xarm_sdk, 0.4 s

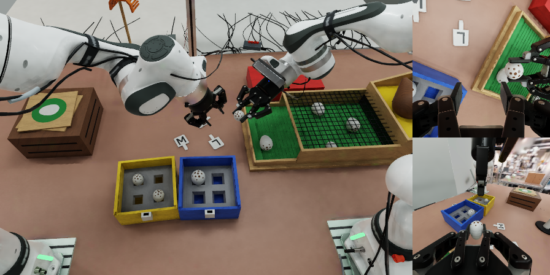R 399 -144 189, -47 76 -45, 84 54 4, 37. L 348 -53 248, 24 -38 -89, 45 -77 45, 52. Camera -195 7 869, 60 -4 -80, -7 -100 0
right.set_servo_cartesian([398.9, -143.8, 189.1, 174.6, -63.0, 127.8])
right.set_gripper_position(355)
left.set_servo_cartesian([348.4, -53.3, 247.9, 153.4, -0.8, 30.9])
left.set_gripper_position(502)

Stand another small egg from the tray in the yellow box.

right.set_servo_cartesian([387.6, -138.6, 191.1, 180.1, -65.9, 119.2])
right.set_gripper_position(352)
left.set_servo_cartesian([369.8, -109.5, 247.3, 150.1, -0.1, 29.3])
left.set_gripper_position(501)
